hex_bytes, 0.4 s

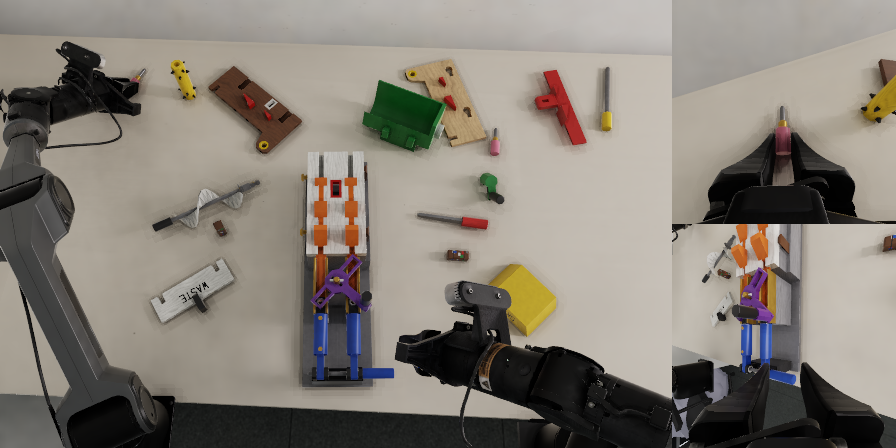R 101 695 112, -52 80 31, 84 54 0, 29. L -406 825 625, 36 63 69, 89 -1 -46, 14. Camera 840, -1 93 38, 100 1 0

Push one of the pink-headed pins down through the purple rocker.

800800800800800800B0D93685A6CD7EB7BB7B0FFF
